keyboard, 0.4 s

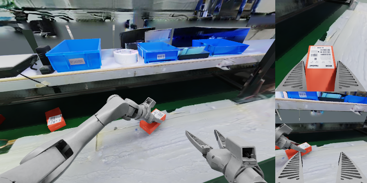R 289 440 297, -1 36 93, 100 -3 2, 119. L 123 596 525, 49 72 49, 71 -1 -70, 104. Base. Camera 657, 0 58 81, 100 0 0

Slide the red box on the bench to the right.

L> d3 f11 w7 x40
